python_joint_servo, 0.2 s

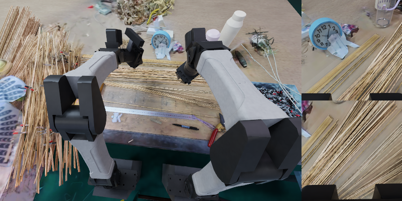R joints 9 106 95 -52 11 54, 429 -92 143, 47 -11 -88, -67 -69 -27, 15. L joints 4 118 92 -14 36 33, 544 116 122, 66 -55 -52, -69 -72 -11, 13. Camera 75 10 598, 45 5 -89, 10 -100 0
right.servo_j([0.162, 1.857, 1.655, -0.902, 0.187, 0.946])
right.gripper.move(0.015)
left.servo_j([0.063, 2.054, 1.608, -0.245, 0.627, 0.581])
left.gripper.move(0.013)

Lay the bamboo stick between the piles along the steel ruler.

right.servo_j([0.177, 1.987, 1.750, -0.965, 0.176, 1.131])
right.gripper.move(0.014)
left.servo_j([0.076, 2.254, 1.804, -0.324, 0.748, 0.736])
